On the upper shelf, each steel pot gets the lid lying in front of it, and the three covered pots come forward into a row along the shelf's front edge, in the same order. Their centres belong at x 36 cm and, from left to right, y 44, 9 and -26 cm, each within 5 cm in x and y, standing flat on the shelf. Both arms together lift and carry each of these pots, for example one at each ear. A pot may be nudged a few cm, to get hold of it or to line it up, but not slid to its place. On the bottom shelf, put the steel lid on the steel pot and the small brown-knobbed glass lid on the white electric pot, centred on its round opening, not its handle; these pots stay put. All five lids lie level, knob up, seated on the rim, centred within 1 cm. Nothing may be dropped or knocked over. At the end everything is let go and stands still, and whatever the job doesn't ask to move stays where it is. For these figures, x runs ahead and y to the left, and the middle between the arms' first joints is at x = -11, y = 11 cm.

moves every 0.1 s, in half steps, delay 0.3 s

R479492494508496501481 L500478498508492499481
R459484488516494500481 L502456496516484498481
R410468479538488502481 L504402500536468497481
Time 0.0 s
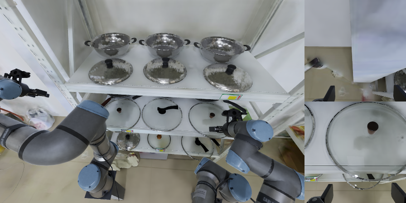C548 R594671346505587549600497494088 L324644391505587549600497495087

R369456471557484503490 L504356504556454495490
R333448474581482504500 L505314512575450491490
R309446478597480507500 L506286520591452487500
R307448497609480509500 L507268525603464486500
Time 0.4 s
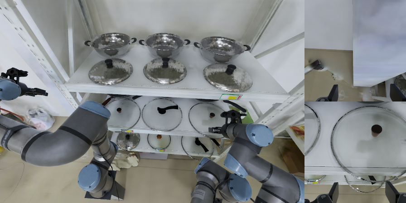C548 R589669345504584555600498496071 L324639391502584555600497501074

R311452514616480511500 L509260527611476485500
R317460540615474509500 L518256518615496485500
R321468558613470507500 L527256509617512487500
R315492564596456499500 L539264492611534485500
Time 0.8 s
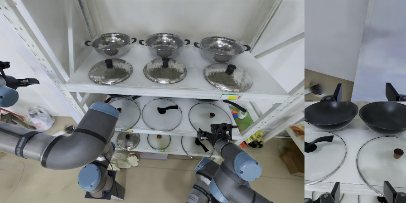C548 R568662343497558582600501503069 L324616394492560580598488518069

R309516565579446488500 L550272477607550486500
R304560551548438475500 L558290460591572483500
R315580536527440467500 L561304450579586482500
R348594523505450467500 L548358455555572489500
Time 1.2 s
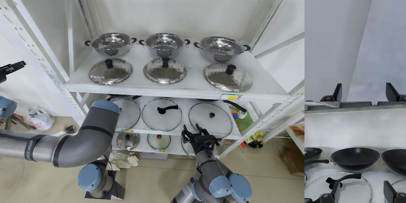C548 R546657348485513598599501515069 L326586396496516599597476508069

R358618512486454463500 L540378460535582487500
R362642503472456457500 L531390467519590486500
R367676493453460450500 L528394473499596488500
R374704484438462444500 L528400477481602492500
